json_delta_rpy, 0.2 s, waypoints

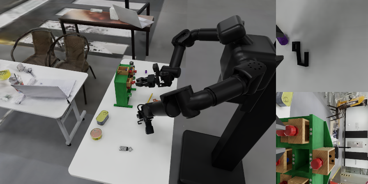R 564 9 215, 96 10 -24, 11 -99 1, 31. L 499 157 45, 28 -50 -82, 88 48 0, 32. Camera 330 950 1042, 17 -70 -69, -97 -24 0

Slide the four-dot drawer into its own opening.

{"right": {"position": {"x": -2.4, "y": 9.5, "z": 4.1}, "rotation": {"roll": 0.3, "pitch": 0.5, "yaw": 0.4}, "grip": 0.30}, "left": {"position": {"x": -0.2, "y": 0.1, "z": -0.1}, "rotation": {"roll": 0.1, "pitch": 0.0, "yaw": 0.0}}}
